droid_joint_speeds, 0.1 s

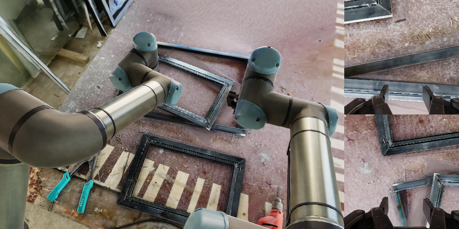R joints 91 -68 86 -117 -91 7, 669 -113 199, 16 0 -99, 8 100 1, 58. L joints 79 -55 83 -121 -91 -7, 708 250 73, 3 0 -100, 7 100 0, 57. Camera 87 -64 1011, 51 19 -84, 34 -94 0

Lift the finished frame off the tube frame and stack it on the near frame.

[0.15, 0.73, -0.84, 0.36, 0.03, 0.22, 0.33, 0.22, 0.44, -0.78, 0.34, -0.01, 0.31, 0.34]
